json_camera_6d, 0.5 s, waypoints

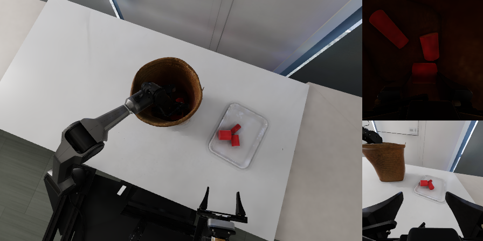R 147 260 644, 16 -87 46, 99 12 -12, 100. L -23 -30 821, 31 29 90, 95 -6 -31, 49. Camera 843, 0 -20 -98
{"right": {"position": [0.147, 0.260, 0.644], "rotation": [-0.048, -0.471, -0.881, 0.986, 0.119, -0.117], "gripper": 0.100}, "left": {"position": [-0.023, -0.030, 0.821], "rotation": [0.038, -0.955, 0.293, 0.949, -0.057, -0.310], "gripper": 0.049}}

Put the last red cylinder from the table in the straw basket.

{"right": {"position": [0.147, 0.259, 0.644], "rotation": [-0.048, -0.471, -0.881, 0.986, 0.119, -0.118], "gripper": 0.100}, "left": {"position": [-0.020, -0.028, 0.821], "rotation": [0.048, -0.956, 0.289, 0.947, -0.049, -0.319], "gripper": 0.062}}
